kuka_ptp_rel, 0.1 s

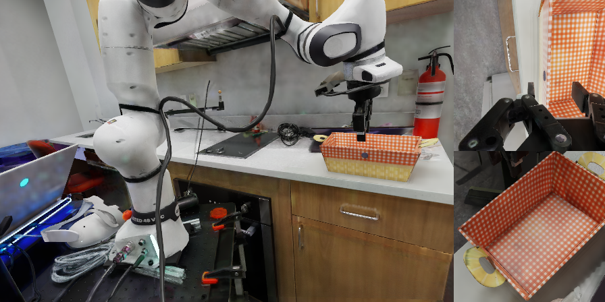R joints -1 7 10 -117 11 134 37, 606 126 345, 14 20 -97, 56 79 25, 51. Camera 275 -532 527, -10 95 -28, 99 7 -12

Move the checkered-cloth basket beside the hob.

PTP_REL {A1 0.10, A2 1.14, A3 0.15, A4 -0.22, A5 -0.08, A6 1.27, A7 0.06}
GRIP(50.5)
